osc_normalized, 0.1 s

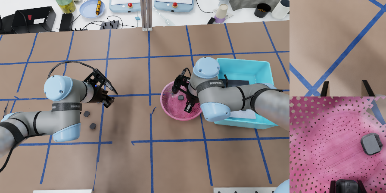R 466 -189 40, 0 0 -100, 87 -49 0, 29. L 505 183 100, 34 -27 -90, -73 -68 -7, 42. Camera 167 -10 806, 42 4 -91, -2 -100 -5

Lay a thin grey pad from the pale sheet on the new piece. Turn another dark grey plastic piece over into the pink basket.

[0.000, 0.000, -0.007, 0.000, 0.000, 0.000, 1.00, 0.003, 0.006, -0.001, 0.007, 0.011, -0.007, 0.03]
